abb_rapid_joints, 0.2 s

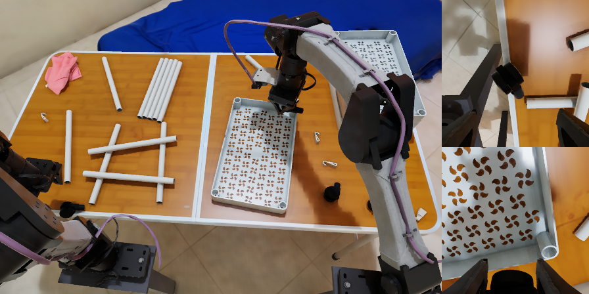R joints 28 143 135 -81 0 -41, 428 -81 91, 1 1 -100, 94 -35 1, 37. L joints 52 73 45 -63 0 -36, 114 455 97, -1 0 -100, 100 -3 -1, 62. Camera -78 0 731, 49 10 -87, 11 -99 -5
T_ROB_R: MoveAbsJ [28.0,143.1,135.3,-81.3,0.0,-41.4], vmax, fine, tool0;
T_ROB_R: g_MoveTo 37.3;
T_ROB_L: MoveAbsJ [51.6,72.7,45.0,-62.8,0.1,-36.3], vmax, fine, tool0;
T_ROB_L: g_MoveTo 62.2;

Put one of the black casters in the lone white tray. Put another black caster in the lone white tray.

T_ROB_R: MoveAbsJ [28.0,143.4,135.7,-80.8,-0.1,-41.4], vmax, fine, tool0;
T_ROB_R: g_MoveTo 0.0;
T_ROB_L: g_MoveTo 62.1;
